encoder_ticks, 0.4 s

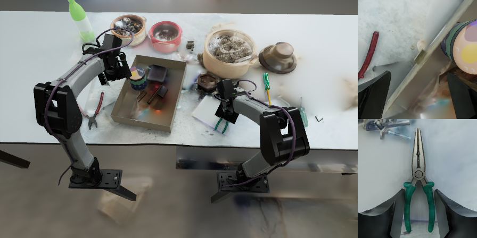R joints 16 90 48 -30 19 41, 292 -259 23, 38 -22 -90, -48 -88 2, 43. L joints -12 107 90 -46 -19 -32, 429 257 126, 49 23 -84, 42 -91 -1, 83. Camera -150 -46 845, 46 1 -89, 2 -100 0
2229,3069,2599,1706,2259,2520,43,1911,3265,3071,1524,1834,1683,83

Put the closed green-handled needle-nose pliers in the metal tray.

2264,3011,2725,1551,2282,2534,0,2000,3204,3016,1497,1863,1708,84
